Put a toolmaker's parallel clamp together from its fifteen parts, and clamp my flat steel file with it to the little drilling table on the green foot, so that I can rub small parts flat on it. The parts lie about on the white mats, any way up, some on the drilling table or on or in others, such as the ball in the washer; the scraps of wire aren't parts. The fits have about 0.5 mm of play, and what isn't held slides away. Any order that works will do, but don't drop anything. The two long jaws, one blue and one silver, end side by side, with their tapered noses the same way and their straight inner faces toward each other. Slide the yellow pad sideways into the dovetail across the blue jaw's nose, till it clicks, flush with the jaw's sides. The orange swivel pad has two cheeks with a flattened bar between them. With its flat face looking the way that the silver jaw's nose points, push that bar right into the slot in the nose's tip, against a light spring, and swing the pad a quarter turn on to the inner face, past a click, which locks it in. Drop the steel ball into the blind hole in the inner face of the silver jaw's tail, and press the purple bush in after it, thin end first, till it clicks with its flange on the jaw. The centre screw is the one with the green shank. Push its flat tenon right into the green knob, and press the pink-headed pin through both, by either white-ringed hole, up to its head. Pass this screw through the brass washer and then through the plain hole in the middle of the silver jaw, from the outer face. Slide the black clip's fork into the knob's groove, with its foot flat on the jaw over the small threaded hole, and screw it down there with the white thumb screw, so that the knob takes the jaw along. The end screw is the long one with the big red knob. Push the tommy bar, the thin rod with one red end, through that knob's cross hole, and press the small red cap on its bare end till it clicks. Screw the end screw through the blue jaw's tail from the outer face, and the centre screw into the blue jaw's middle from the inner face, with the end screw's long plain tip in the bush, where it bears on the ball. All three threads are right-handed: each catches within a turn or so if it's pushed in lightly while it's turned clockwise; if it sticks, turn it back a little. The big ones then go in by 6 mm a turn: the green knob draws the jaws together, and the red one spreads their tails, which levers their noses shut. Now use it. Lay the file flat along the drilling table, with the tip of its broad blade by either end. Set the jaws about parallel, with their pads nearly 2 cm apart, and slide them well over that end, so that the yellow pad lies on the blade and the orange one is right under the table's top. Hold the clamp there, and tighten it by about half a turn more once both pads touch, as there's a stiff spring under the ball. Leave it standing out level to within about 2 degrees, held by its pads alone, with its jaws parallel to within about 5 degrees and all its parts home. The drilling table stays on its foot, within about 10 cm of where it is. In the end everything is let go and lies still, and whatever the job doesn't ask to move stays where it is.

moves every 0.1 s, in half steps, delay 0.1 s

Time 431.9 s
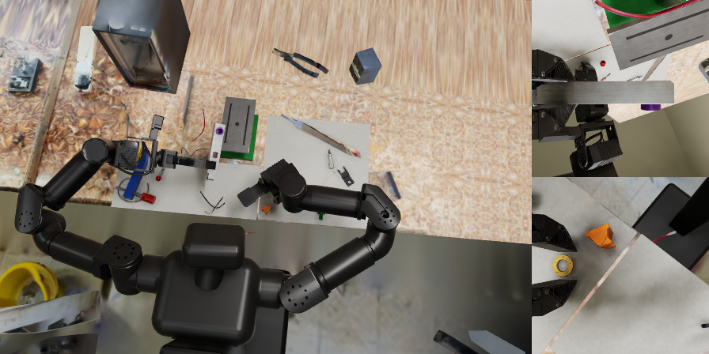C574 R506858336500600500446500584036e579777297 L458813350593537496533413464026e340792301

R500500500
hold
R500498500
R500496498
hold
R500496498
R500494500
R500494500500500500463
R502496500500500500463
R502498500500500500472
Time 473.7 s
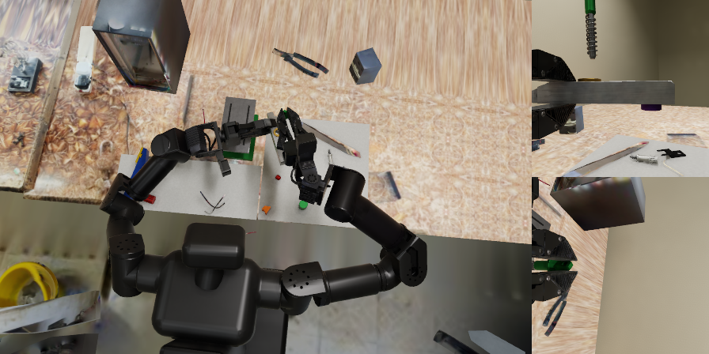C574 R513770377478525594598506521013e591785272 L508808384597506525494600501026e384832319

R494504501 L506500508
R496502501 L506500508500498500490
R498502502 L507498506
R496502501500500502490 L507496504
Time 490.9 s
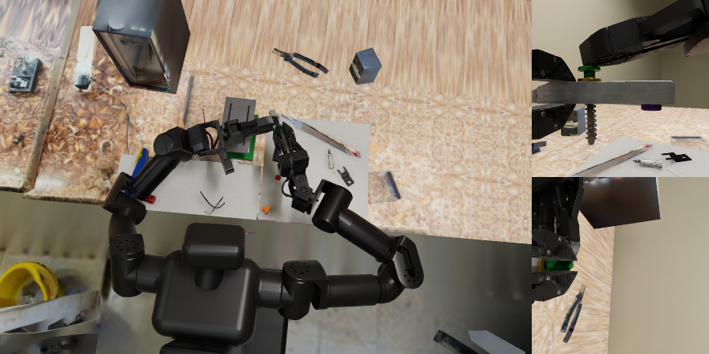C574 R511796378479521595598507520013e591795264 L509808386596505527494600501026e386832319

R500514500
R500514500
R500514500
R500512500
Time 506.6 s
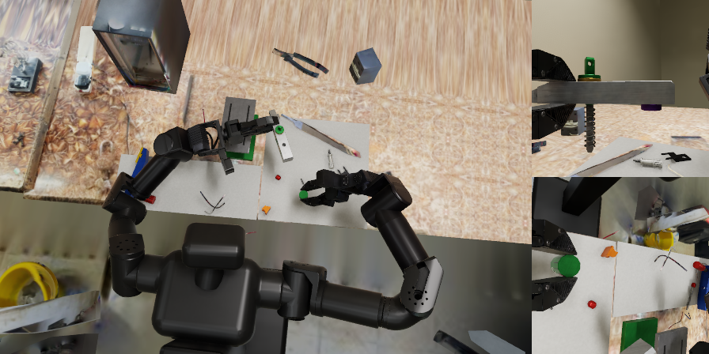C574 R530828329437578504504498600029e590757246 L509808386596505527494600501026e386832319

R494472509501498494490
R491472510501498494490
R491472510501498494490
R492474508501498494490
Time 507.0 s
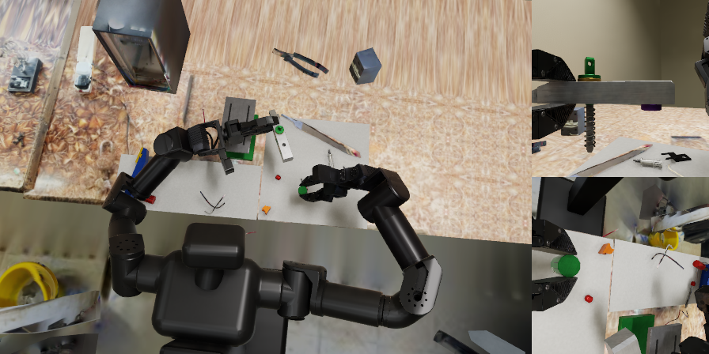C574 R529823331441580504503497600029e589755247 L509808386596505527494600501026e386832319

R494474509501498494490
R494474509501498494490
R495472511501498494490
R495472513
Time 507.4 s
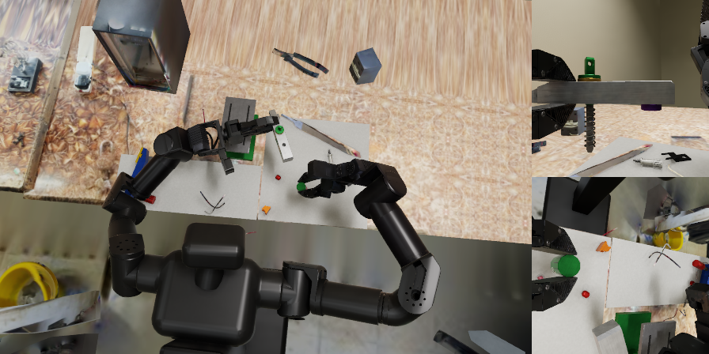C574 R527817333444582504502496600029e588752249 L509808386596505527494600501026e386832319

R495474513501500496490
R493476513
R493474513503498497490
R495474513
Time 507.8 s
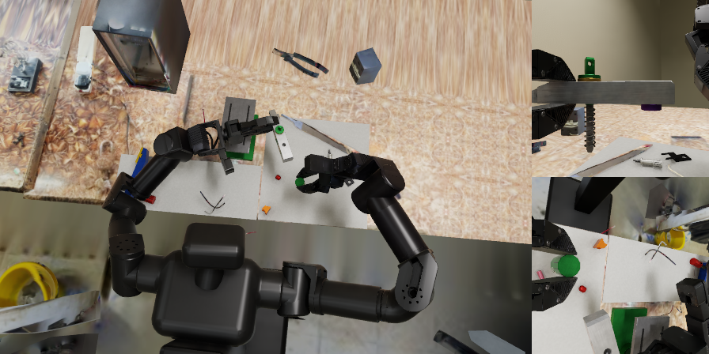C574 R526812336445584504501496600029e586747251 L509808386596505527494600501026e386832319

R495474513501498496490
R495474513
R493474513503498497490
R496484507
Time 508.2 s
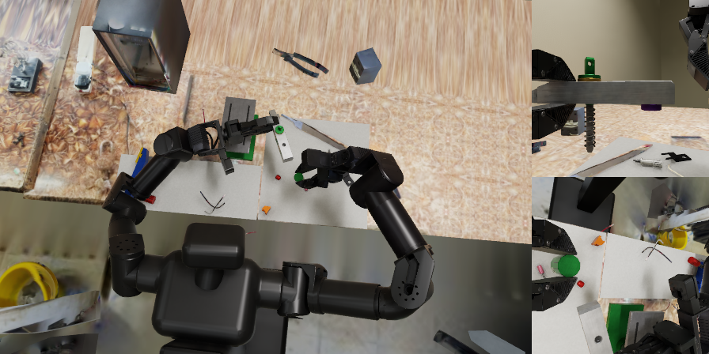C574 R525807338447585504500495600029e584743253 L509808386596505527494600501026e386832319

R494484509
R493478513502500502490
R493474515e496496509
R493474515502500502490
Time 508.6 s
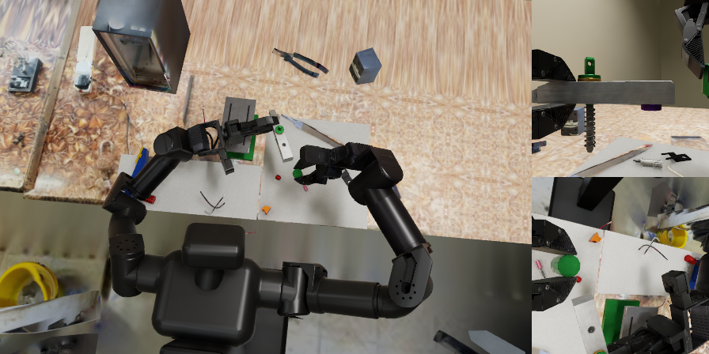C574 R523803340447585505499493600029e582741255 L509808386596505527494600501026e386832319

R490474516
R492476517503500503490
R493474515
R491474514503500503490
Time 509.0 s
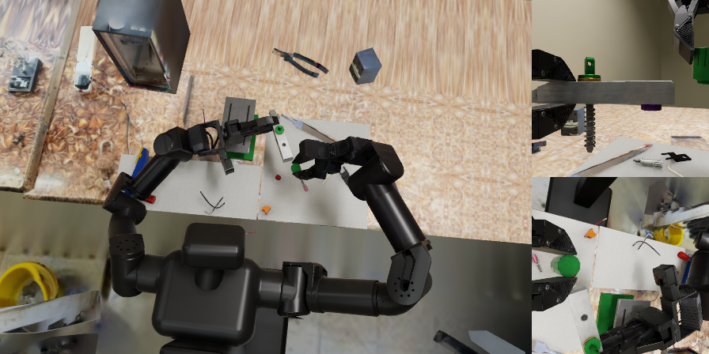C574 R522798343445583506499492600029e582740256 L509808386596505527494600501026e386832319

R490474516503500505490 L502502492500502500490
R490476518502502509490 L501502486502506502490
R490478518500504510490 L503502480502510502490
R489478520502504511490 L504502482502510502490
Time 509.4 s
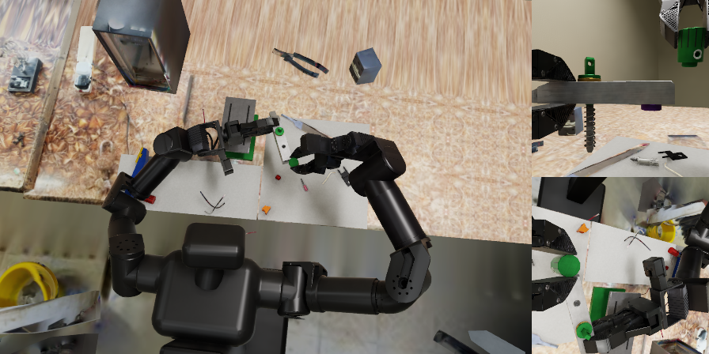C574 R520793346441581508501491600029e581739258 L510808384597506524494600502026e386831320

R489478520502502509490 L504502482502510502490
R489478520502502509490 L504500482502510502490
R490478518502502509490 L504500484502508502490
R495486511501502506490 L502502490
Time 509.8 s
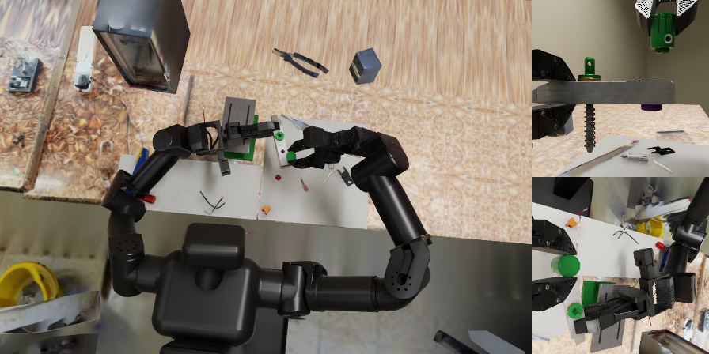C574 R517788349436576510503490599029e580739260 L510808380598507518493600503026e386830321

R495488513500504508490 L503502486502508502490
R490488516500506510490 L504502481501512504490
R490486516501506513490 L504502481501510504490
R493488515501504513490e509514506 L504500482502510502490
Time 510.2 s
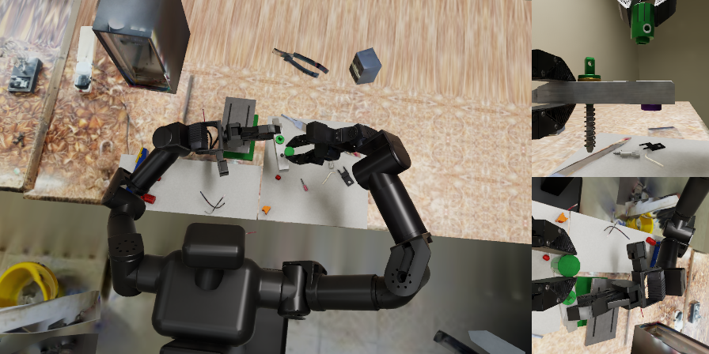C574 R516786352432572511507491599029e581739261 L511809377599509512491599504026e386828323

R494488515500504510490 L504502481502510502490
R493490513500504510490 L503500486502508502490
R495492511500504508490 L506500485500508502490
R496498507501504506490 L505500487500506502490
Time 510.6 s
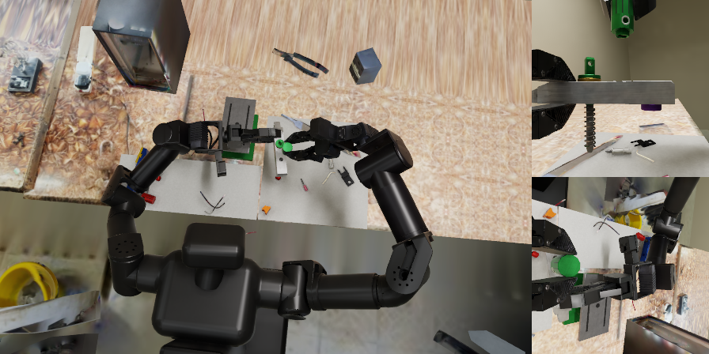C574 R514784354427567513510491599029e582741262 L511809374599510506489599505026e386826324

R496502507 L505500487502506500490
R495506505499502504490 L503500486502506500490
R495506505 L503500488500506502490
R495506503499500504490 L503500488500506502490
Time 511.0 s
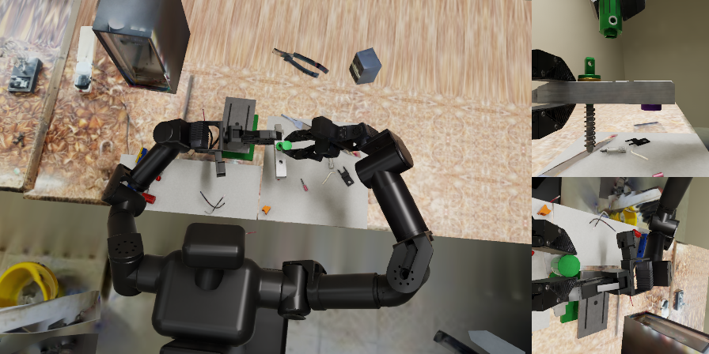C574 R514784356425565515512492599029e582742262 L512809372599511502489599506026e387826325

R495506503501500504490 L504500491502506500490
R497506505501502504490 L504500491
R495506505 L504500491500504500490
R495506503499502504490 L503500488500506502490
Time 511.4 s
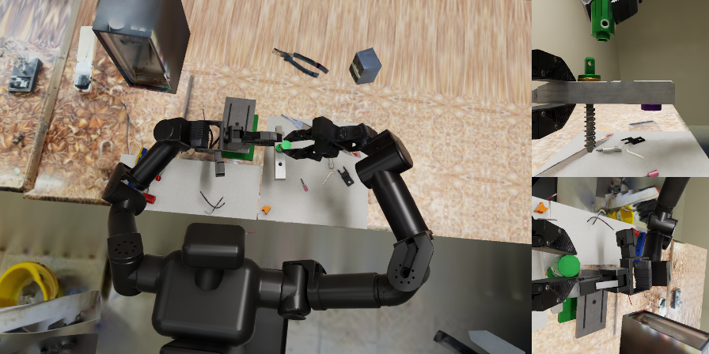C574 R513785356424563515513492599029e583743263 L512809370599512499488599507026e387825326

R495506503 L503500488500506502490
R497506503499502504490 L502500490502506500490
R497506503 L503500488502506500490
R495508503499502504490 L504500491500506502490
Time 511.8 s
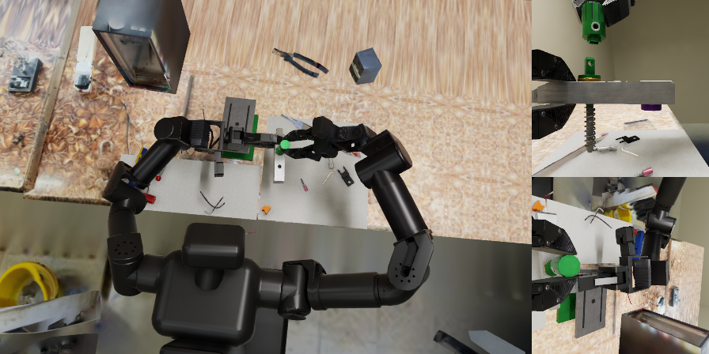C574 R513786357423562516514492599029e583744263 L512810369599513496488599508026e388824327

R495506503 L504498491
L503500497
hold
hold
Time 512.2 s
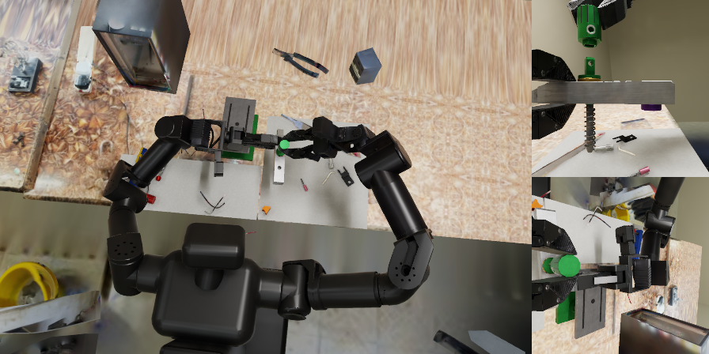C574 R512787357422561516515493599029e583744263 L513810368599513494487599508026e388823327

L501500496
L501500496
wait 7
R502502500500502502490
R502506500501504504490
R502506500501504504490
R504504499502506502490
R504504501502506502490
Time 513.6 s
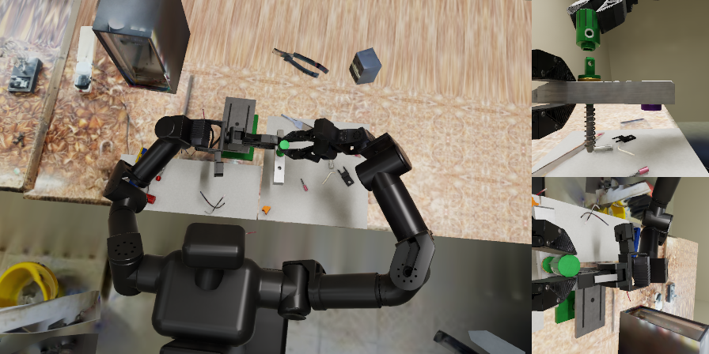C574 R512788358421559519518493598029e584746263 L513810367599513494487599508026e388823327

R502504498
R502506500
R500506500
R500506502
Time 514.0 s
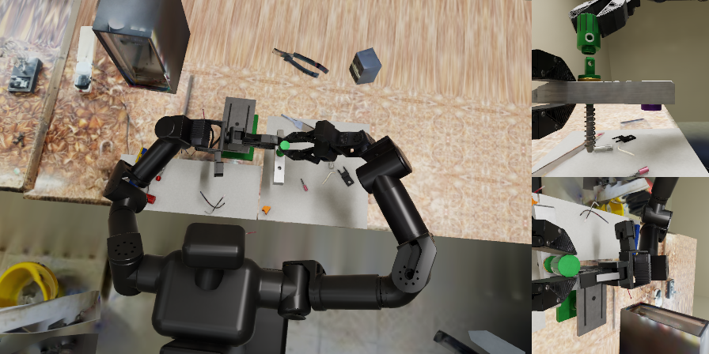C574 R513790358421558520520493598029e585747261 L513810367599513494487599508026e388823327

R500504500
hold
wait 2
R502500500500506500490
R502498498500510502490
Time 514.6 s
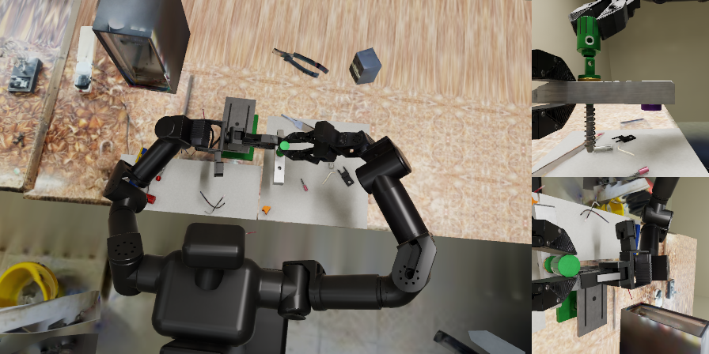C574 R513791358421558521521493598029e586748261 L513810367599513494487599508026e388823327

R500496498500506502490
R500496498
hold
hold
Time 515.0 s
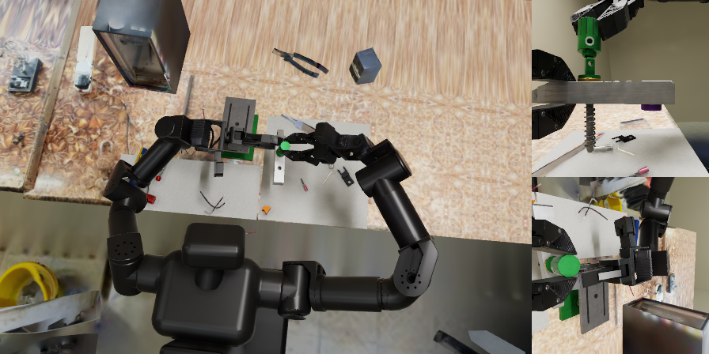C574 R513790358422558523524494597029e586748260 L513810367599513494487599508026e388823327

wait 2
R500498500502486498490
R498498500505470497490
R501502504505466497490
R501506504503466497490
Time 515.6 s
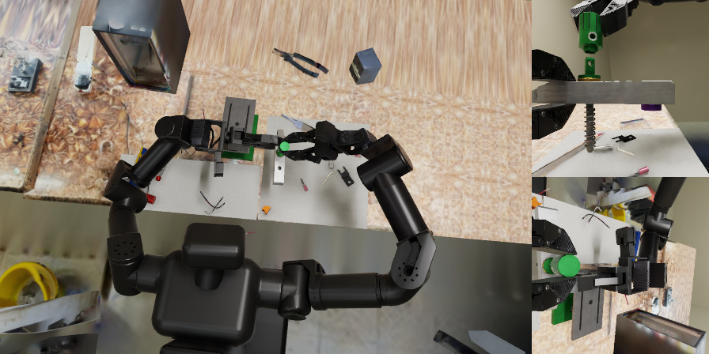C574 R512789357419558514510491599029e585747264 L513810367599513494487599508026e388823327

R501508504500482498490
R501508506
R500506502
R500504502
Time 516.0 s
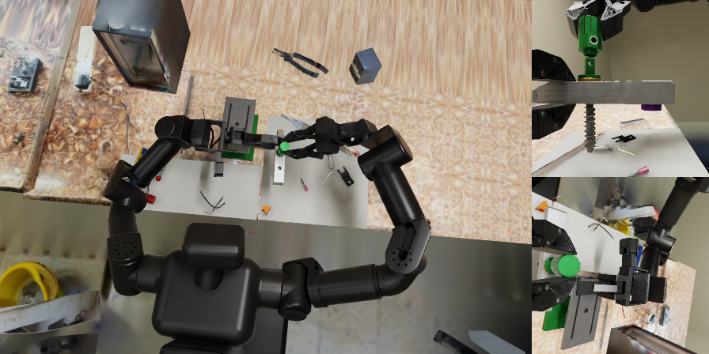C574 R513790357419558505499490600029e583746270 L513810367599513493487599508026e388823327

R500504502
R498506500
R498506500
R500506500
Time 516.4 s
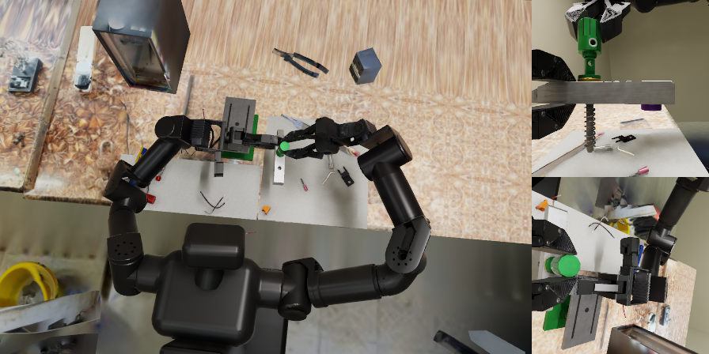C574 R512791357419558505499490599029e583747270 L513810367599513493487599508026e388823327

R500508502
R500510502
R500508502
R500508500
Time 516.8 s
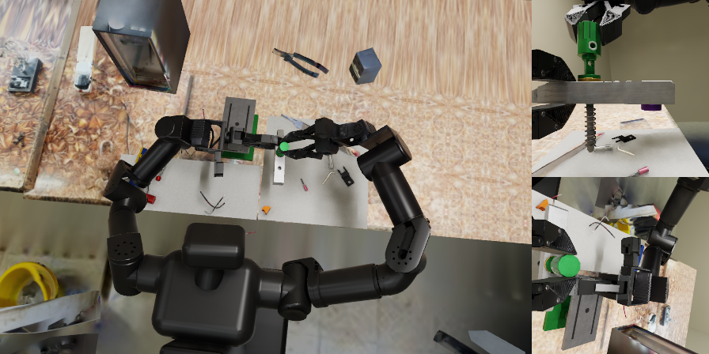C574 R512792357419558505499490599029e583747270 L513810367599513493487599508026e388823327

R498510500
R498510500
R500510500
R500510502
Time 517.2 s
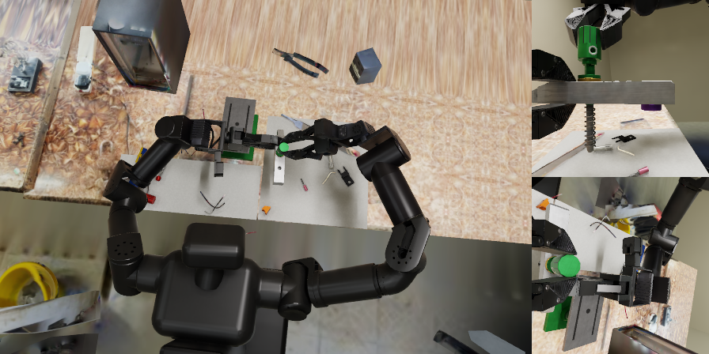C574 R512793357419558505499490599029e583747271 L513810367599513493487599508026e388823327

R498508502
R498508500
R498510500
R498510500
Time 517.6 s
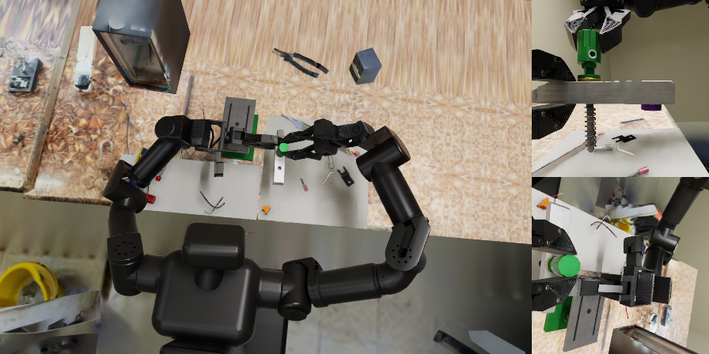C574 R512794358419558505499490599029e583748271 L513810367599513494487599508026e388823327

R498512500
R500500500
R500500500
hold
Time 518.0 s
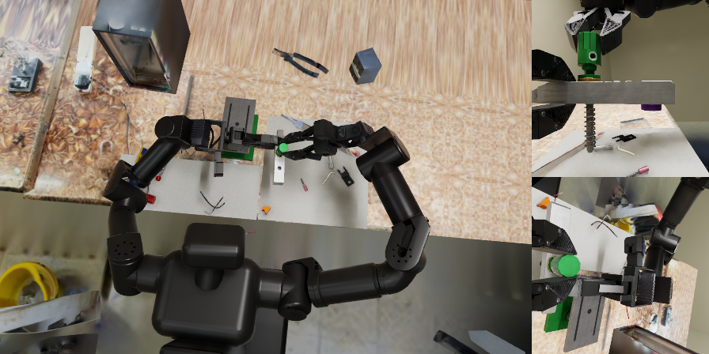C574 R512795358419558505499490599029e583748271 L513810367599513494487599508026e388823327

hold
R500502500
R498506500
R498508502
R498510502
R500500500
R500500500
hold
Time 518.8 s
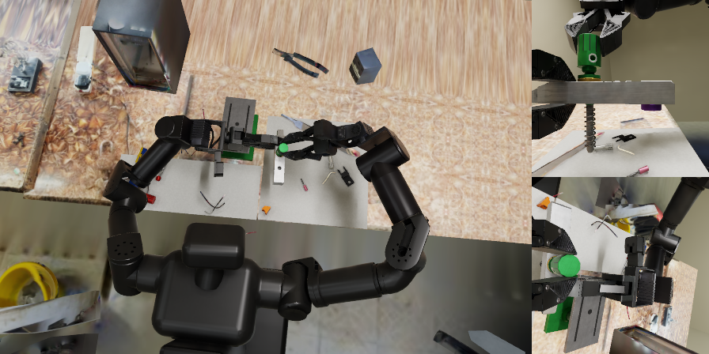C574 R512796358419558505499490599029e583748271 L513810367599513494487599508026e388823327

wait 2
R500502500
R500504502
R498506502
R498508502
R498508500
R498508500
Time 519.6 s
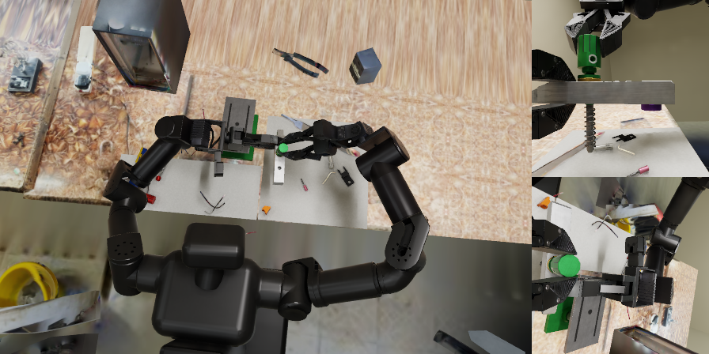C574 R512796358419558505499490599029e583748272 L513810368599514494487599508026e388823327

R498508500
R500506500
R500506500 L500496498
R500504500 L500496498
R500504500 L500496498
R500504500 L502496498
L500496498
hold
R500504498498514502490
R502504498495528503490
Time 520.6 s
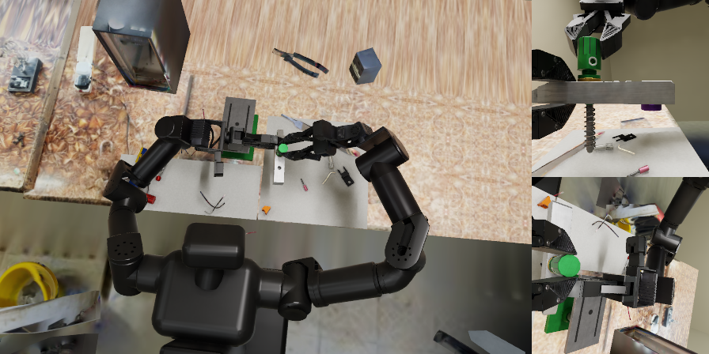C574 R512797358419558507501490599029e584748270 L512810368599514494486599508026e388823327

R503502497495534503490 L503494497
R501502496497534503490 L503494497
R501500496497534503490 L503494497
R501500496495532503490 L501494496
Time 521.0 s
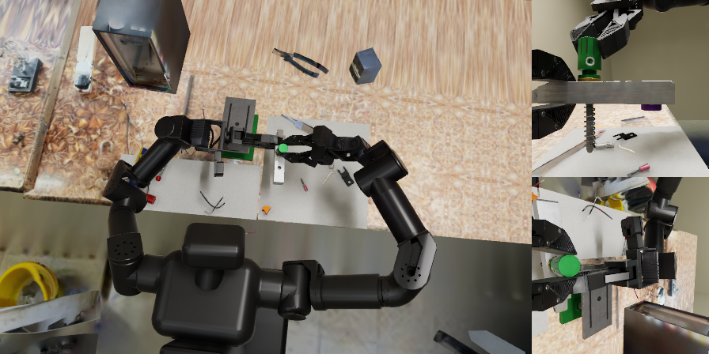C574 R512797358421557524525493597029e587751261 L512811368599514494486599508026e388823327

R501500496496532501490 L501492496
R501500496496534501490 L501494496
R499500496495532503490e515540473 L501494496
R499500496495532503490e513540480 L501494496
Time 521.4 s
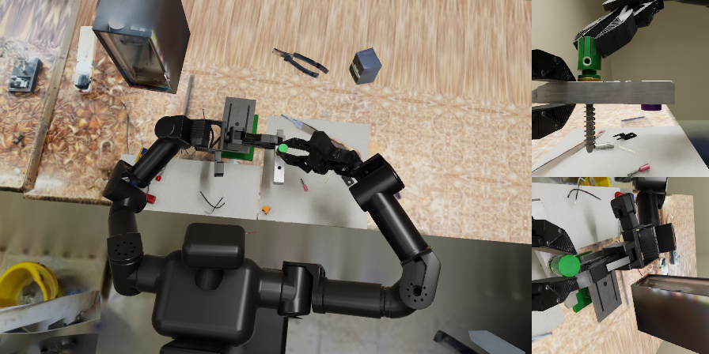C574 R512797358428556541548498587029e590756253 L513811368599514494486599508026e388823327

R498500498498518502490 L501492496
L501492496
L500494498
L500494498
